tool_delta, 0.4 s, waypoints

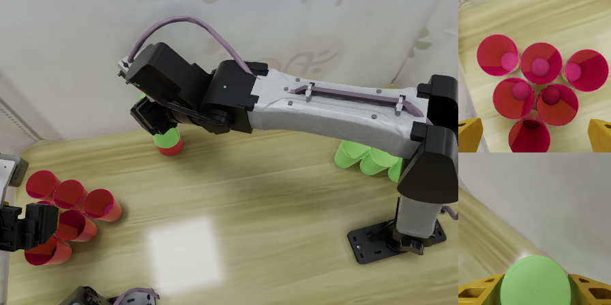R -140 515 315, -56 69 46, 64 1 77, 44. L -338 530 117, 6 90 43, 99 0 -14, 77. Camera 713, 0 92 38, 100 0 0

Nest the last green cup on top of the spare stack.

R487501512499499500490 L500500500500500500501
